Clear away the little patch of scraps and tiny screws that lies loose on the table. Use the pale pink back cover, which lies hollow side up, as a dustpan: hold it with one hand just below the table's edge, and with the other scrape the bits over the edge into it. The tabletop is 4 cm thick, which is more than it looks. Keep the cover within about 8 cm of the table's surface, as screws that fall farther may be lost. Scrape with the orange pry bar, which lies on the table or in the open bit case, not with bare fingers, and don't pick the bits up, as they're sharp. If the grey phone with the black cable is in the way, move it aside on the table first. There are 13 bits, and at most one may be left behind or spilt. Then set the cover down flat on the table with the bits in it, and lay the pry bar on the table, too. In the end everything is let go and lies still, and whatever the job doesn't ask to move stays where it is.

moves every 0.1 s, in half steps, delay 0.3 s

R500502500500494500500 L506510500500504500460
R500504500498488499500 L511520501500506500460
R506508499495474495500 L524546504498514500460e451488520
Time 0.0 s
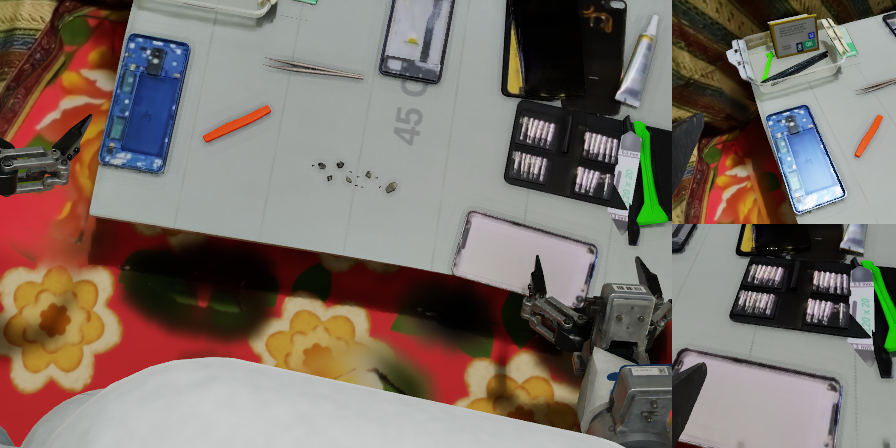C580 R565742289503559581600498498102e564663144 L437702320538557573588502453102e411664175

R506512499492464494500 L536564505498522500460e438490534
R512516499492456492500 L542584502496526501461
R510516498492452494500 L544590503496528501473
R514516499492452492500 L547590507496528501487
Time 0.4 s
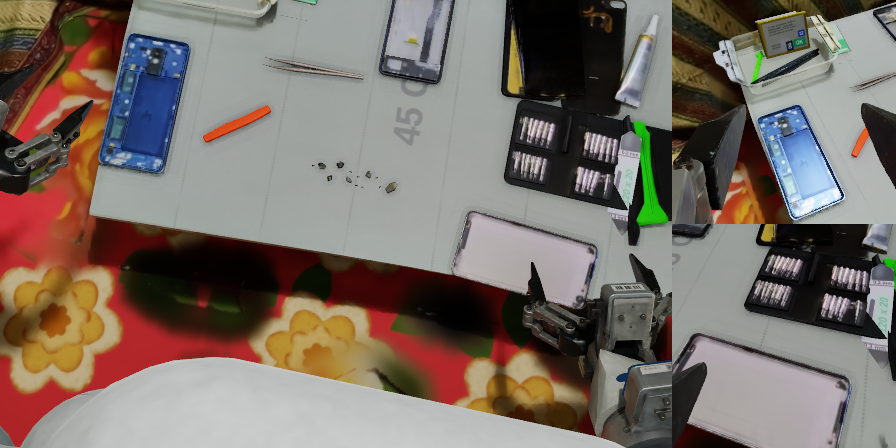C580 R563743288492561579599498512102e573662145 L440708321543557570585502447056e406664178

R512518499492452492500 L545590507496528501500
R513516501492452492500 L547590505496528501500
R512518499492452492500 L545590505496528501500
R510520498492450492500 L545590507496530501500
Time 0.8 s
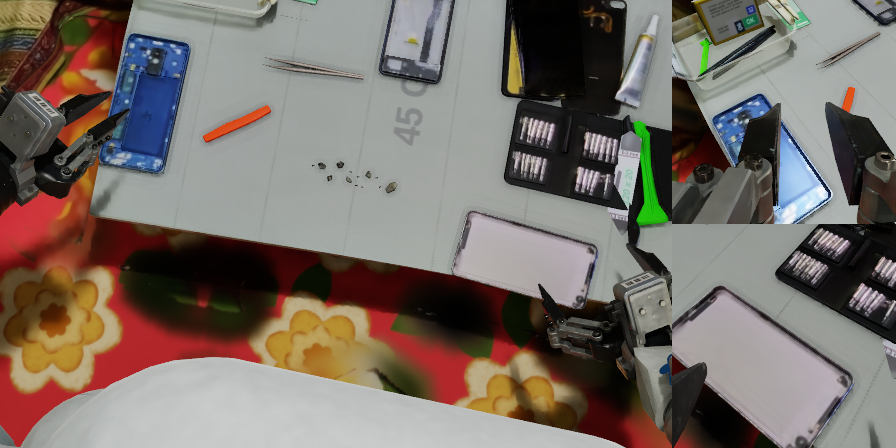C580 R564746287469567568589496545102e594659154 L449724322555558560572502431024e397666188

R510520498490450492500 L543590508496530501500
R512520499490452492500 L539584509496526501500
R513518501492452492500 L537580507496524501500
R510518500492454494500 L526558506499516502500
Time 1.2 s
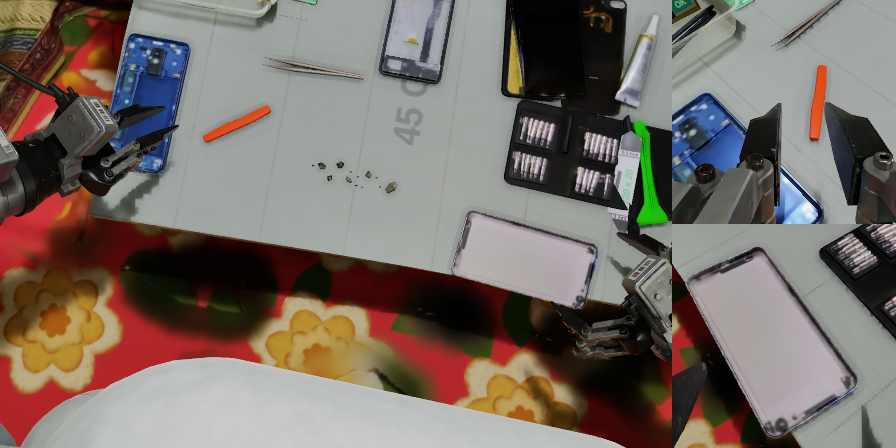C580 R565750286451572549568496574102e611656168 L459742323566560546556501417023e391672203

R511516501492458494500 L516538504499510502500
R509512504495472495500 L508516500
R508506506497482497500 L502506501
R502504501500492498500
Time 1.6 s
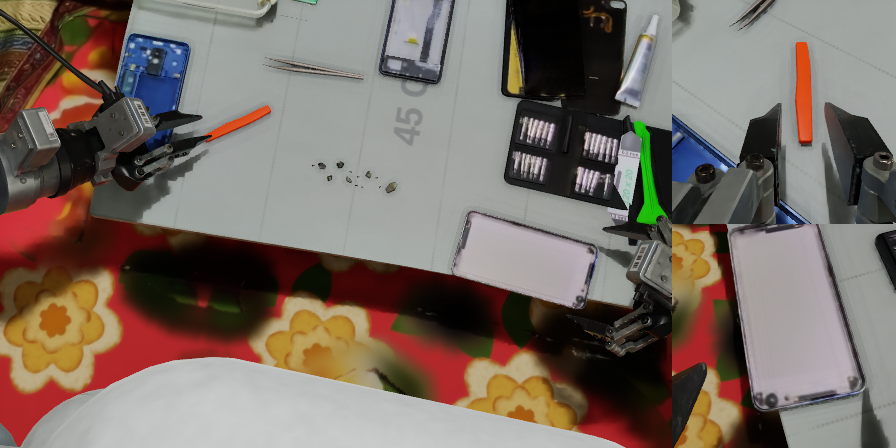C580 R566753284442577525539499592102e619658183 L465755324571561535544500410023e391677215

hold
hold
hold
hold
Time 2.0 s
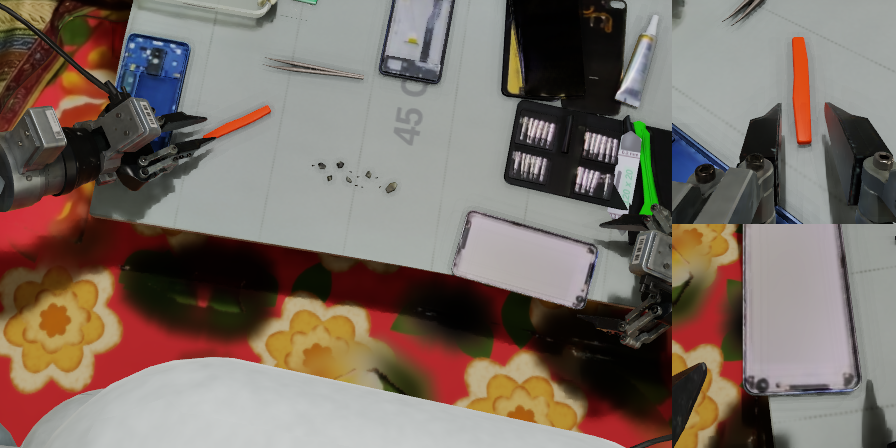C580 R567754285441579517528500596102e620660189 L466756324571561534543500410023e391678216

R500508498500498500491 L500504500
R500514500500500500491 L500510500
R500526500500500500493 L500520500
R500534502 L502528500
R500534502 L502526500
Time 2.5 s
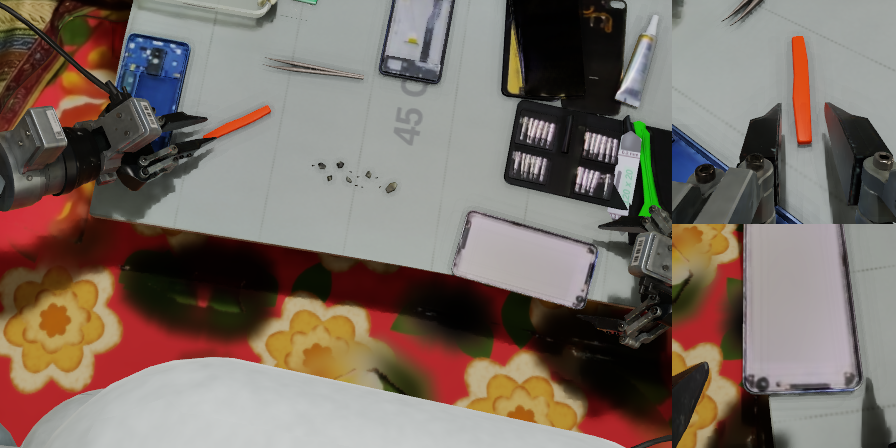C580 R567755284441579517528500596097e620660190 L466757324571561534543500410023e392678217

R500528502 L502520500
R501516504 L500512502
R501508504 L502508501
R501502504500500500469 L502504501500500498477
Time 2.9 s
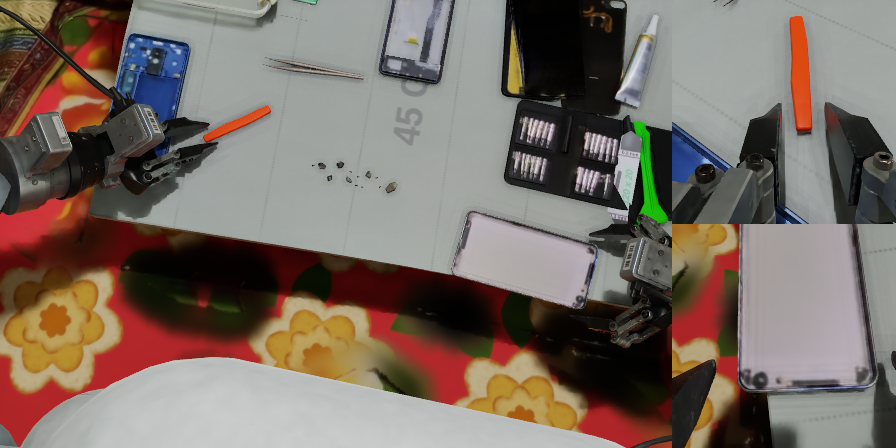C580 R567761284441579517527500596093e618663190 L466761324571561533542500409023e393680218

R500502502500500500469 L502504500500500500477
R500500502500500502477 L500504500500500500486
R500502500500500500488 L500502500500498500494
R500502500500500500488 L500502500500498500494
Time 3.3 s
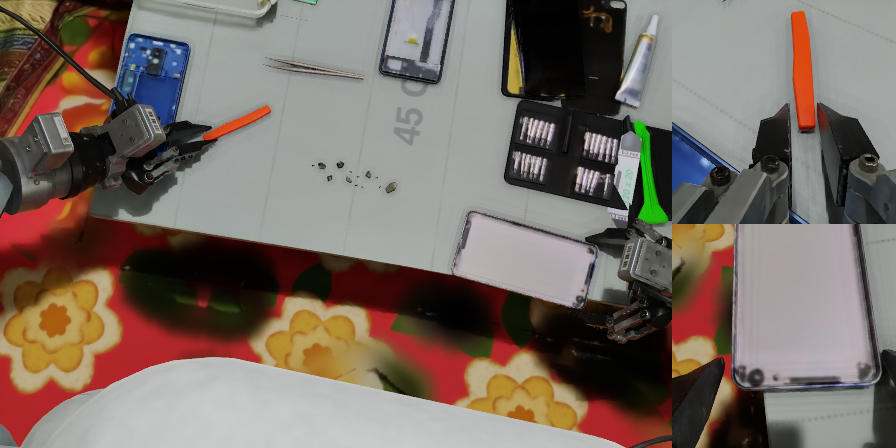C580 R567763284441579517527500596080e618664191 L466762324572561533542500409011e393680218

R500502500500500500488 L500502498498500500494
hold
hold
hold
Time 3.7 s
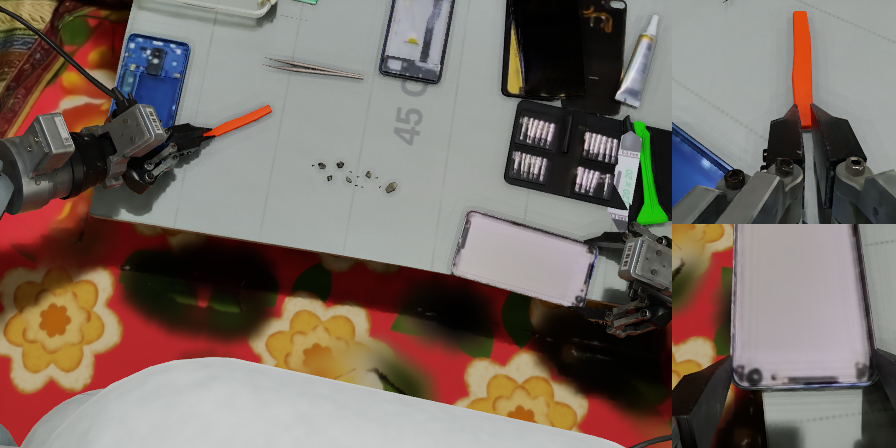C580 R567763285441579517527500596075e617664191 L466762325572561534542500409007e393680218

hold
R500496500 L500496498
R500490500 L500490500
R492480485 L512480499500508500494
R483472471500502500490 L525472500502516500494
R464480447500504500490 L547474505504528499494
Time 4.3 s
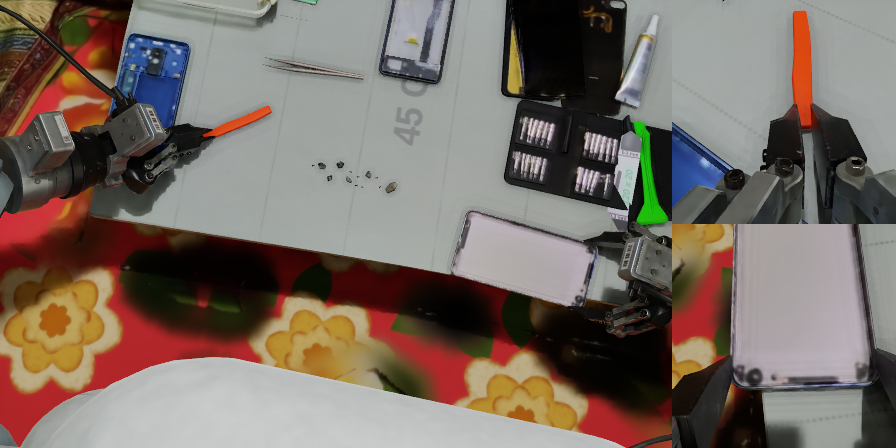C580 R567763285441579517527500596075e618664190 L466762324572561533542500409007e393680219

R450486430500506502490 L561484503502538501494
R439494414499506502490 L565490506502542501494
R437494413 L568492508502542500494
R440508426500504500490 L565496506502542500494
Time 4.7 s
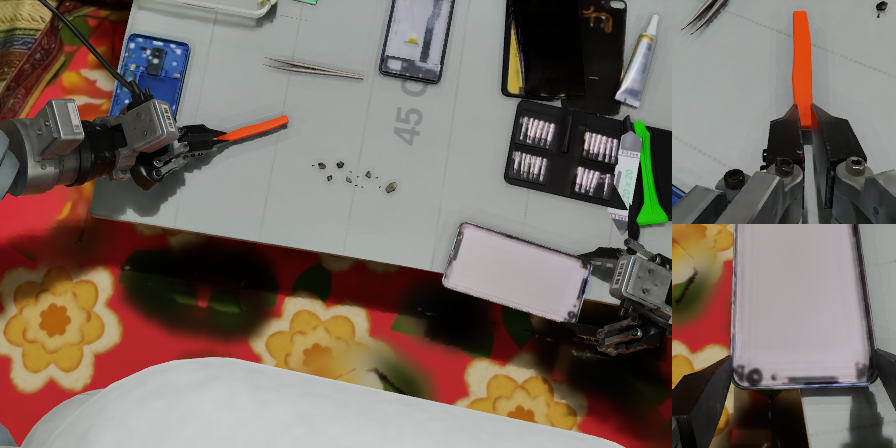C580 R562759278442579519530499595075e619659185 L472759322575562521528499404007e392680225

R444520442 L566498508502540501494
R450540465499504502490 L555504507502532500494
R452554483 L543510506502524500494
R461564499 L520518505502512500494
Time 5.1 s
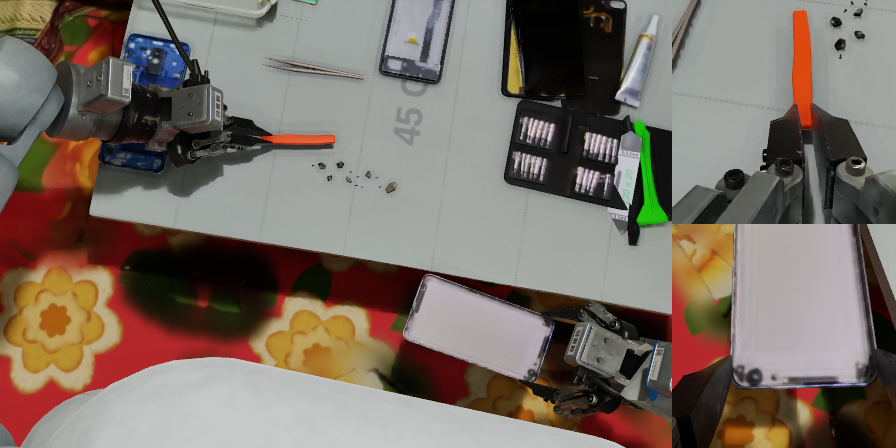C580 R551761263443579521534499594075e618653175 L484759322578563498498499400007e395684242

R460564506500504500490 L514516507
R450548513500510500490 L505512503e495494514
R438532517500514502490 L505506503e491492515
R427512529500516502490 L498506500
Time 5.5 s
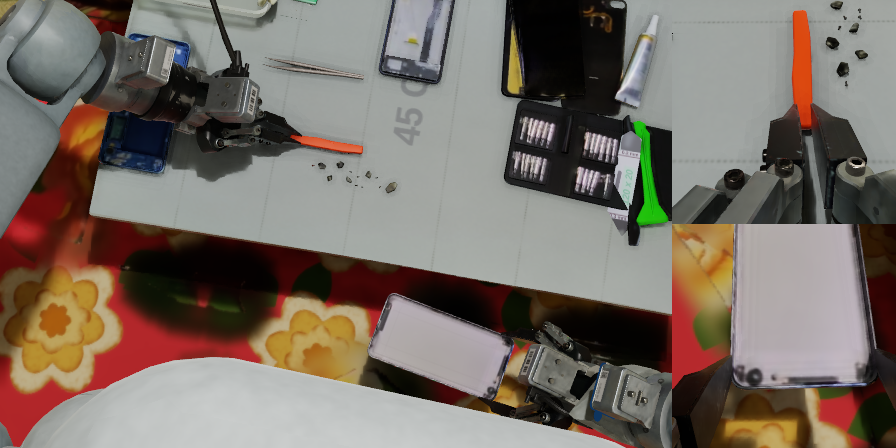C580 R542772260443579522535500594075e611661173 L491762322577563488484500401007e400686252

R422502536500520502490 L498504500
R418490543502522501490 L498504500
R420488543500522502490 L498504500
R425488539500520502490 L498504500
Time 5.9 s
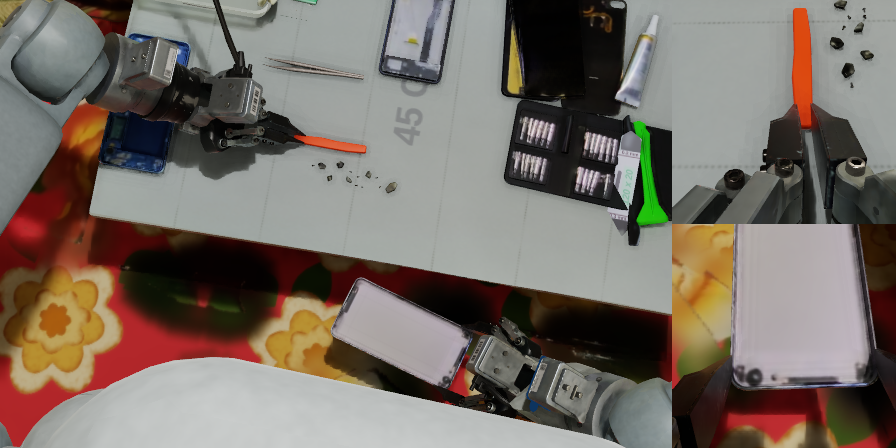C580 R530778264446579527545500589075e601671172 L492762323577562488484500401007e400685254

R433490537502520501490 L498504500e492492508
R451492527500514502490 L498504500e490492511
R467494515500508502490 L498506500
R488496509 L498504500
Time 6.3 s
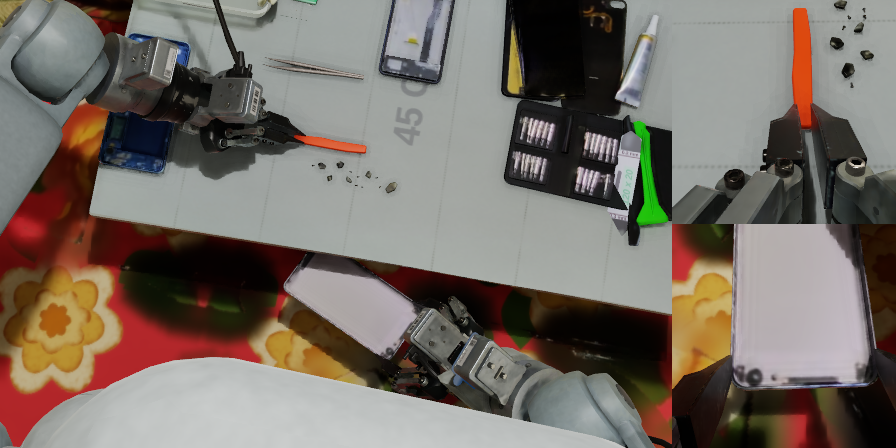C580 R515777272451579536559500581075e589679171 L492762323577562488484500401007e400685254

R495496503 L498504500
L498504500
L498504500
L498504500
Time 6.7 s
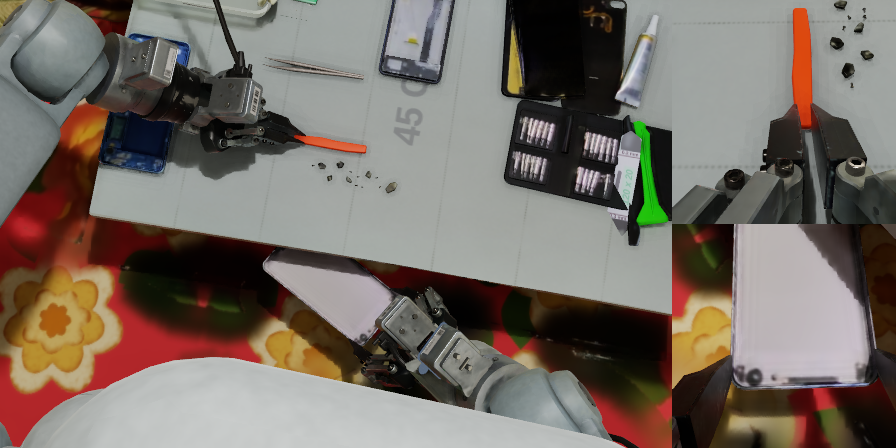C580 R510777275452579539563500578075e583682171 L492762323577562488484500401007e398684255

L498504500
L498504500
L498504500
L498504500
L498504500
L498504500
L498504500
L498504500
L497504497
L496504491
L494504477
L491504463
L490504451
L490504445
L491504438
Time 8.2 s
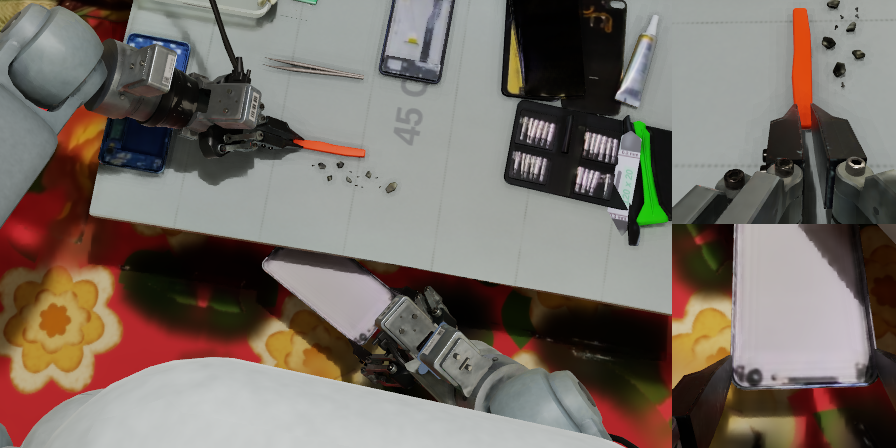C580 R509776275452579539563500578075e583682171 L491762320577563488484501401007e397684253

L490504436
Re488502493 L488504437
Re486502493 L489504439
L489504447
